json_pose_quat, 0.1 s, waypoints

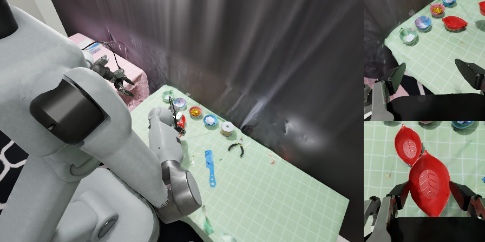R 413 -81 96, 43 8 -90, 15 -99 -2, 71. L 435 265 169, 47 -48 -74, -71 -70 0, 85. Camera -78 -510 1009, 48 39 -78, 63 -78 0
{"right": {"position": [0.413, -0.081, 0.096], "rotation": [0.026, -0.971, -0.073, -0.225], "gripper": 0.071}, "left": {"position": [0.435, 0.265, 0.169], "rotation": [0.138, 0.861, -0.359, 0.332], "gripper": 0.085}}

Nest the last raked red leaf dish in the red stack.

{"right": {"position": [0.423, -0.056, 0.096], "rotation": [0.029, -0.968, -0.108, -0.225], "gripper": 0.048}, "left": {"position": [0.435, 0.264, 0.169], "rotation": [0.137, 0.862, -0.359, 0.330], "gripper": 0.086}}
